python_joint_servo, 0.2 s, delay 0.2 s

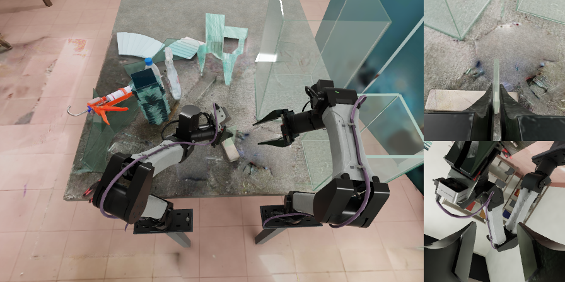R joints -9 71 71 -88 -54 55, 187 -102 290, 15 80 -58, -84 -21 -49, 53. L joints -26 78 34 22 42 14, 278 -26 148, 32 -90 -28, -94 -34 2, 5. Camera -169 43 868, 50 0 -87, -4 -100 -2
right.servo_j([-0.156, 1.244, 1.246, -1.539, -0.948, 0.959])
right.gripper.move(0.053)
left.servo_j([-0.452, 1.369, 0.591, 0.390, 0.738, 0.251])
left.gripper.move(0.005)

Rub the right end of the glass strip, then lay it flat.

right.gripper.move(0.054)
left.servo_j([-0.453, 1.378, 0.587, 0.422, 0.757, 0.245])
left.gripper.move(0.000)
